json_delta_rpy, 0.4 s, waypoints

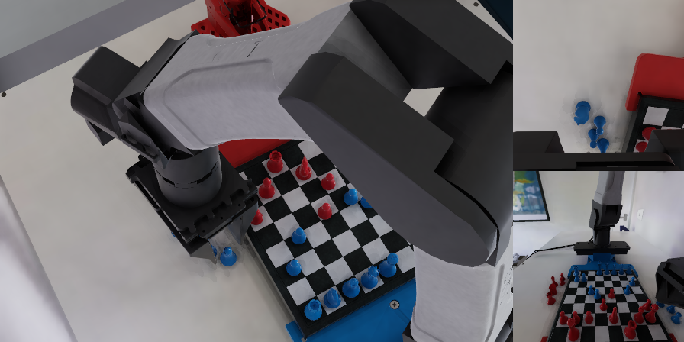R 212 116 33, -1 0 -100, 14 -99 0, 29. Camera -13 210 785, 34 -20 -92, -50 -87 0

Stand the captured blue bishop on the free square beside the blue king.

{"arm": {"position": {"x": -3.0, "y": -1.1, "z": -1.9}, "rotation": {"roll": -0.1, "pitch": 0.4, "yaw": 0.2}}}
